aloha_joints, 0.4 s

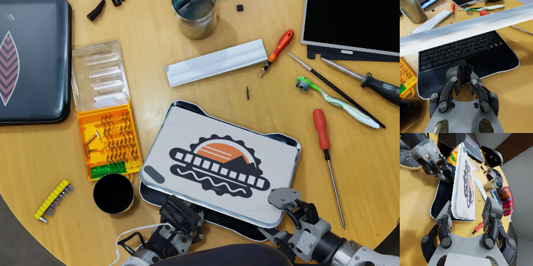R joints -148 -54 100 -141 -118 -14 -9, 245 -154 148, 71 61 -35, 65 -39 66, 72. L joints 110 -86 -64 -108 106 -24 -9, 291 -40 43, 59 -71 -39, -78 -63 -4, 0. Camera 177 -14 1248, 21 -5 -98, -22 -97 0
[1.928, -1.495, -1.124, -1.885, 1.844, -0.425, -0.164, 0.00, -2.580, -0.945, 1.744, -2.452, -2.067, -0.243, -0.156, 0.60]

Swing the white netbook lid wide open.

[1.928, -1.494, -1.123, -1.884, 1.844, -0.427, -0.170, 0.00, -2.493, -0.907, 1.913, -2.369, -1.796, -0.307, -0.336, 0.35]
